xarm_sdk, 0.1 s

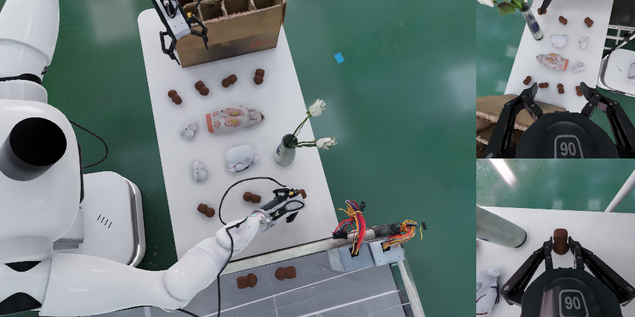R 642 -67 46, 65 31 -69, 26 -95 -18, 40. L 354 401 287, 26 -47 -84, -94 -32 -12, 98. Camera 404 -215 1333, 4 24 -97, 99 -15 0
right.set_servo_cartesian([642.4, -66.6, 46.1, -165.8, -44.3, 5.6])
right.set_gripper_position(343)
left.set_servo_cartesian([354.3, 401.2, 287.5, -172.2, -31.8, -75.7])
left.set_gripper_position(850)

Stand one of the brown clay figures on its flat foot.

right.set_servo_cartesian([642.1, -68.2, 49.2, -161.2, -42.9, -0.8])
right.set_gripper_position(0)
left.set_servo_cartesian([354.2, 400.9, 287.4, -172.2, -31.8, -75.6])
